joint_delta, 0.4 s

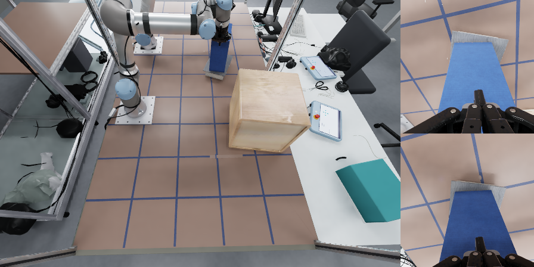R joints 95 -79 82 -100 -70 109, 583 -98 331, 7 37 -93, -98 20 0, 0. L joints -85 -113 -64 -99 68 -72, 643 200 335, -8 -37 -92, 98 -21 0, 1. Camera 421 -1124 993, 3 49 -87, 100 -3 2

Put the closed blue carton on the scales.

R491491475536502491500 L508495541461502509499
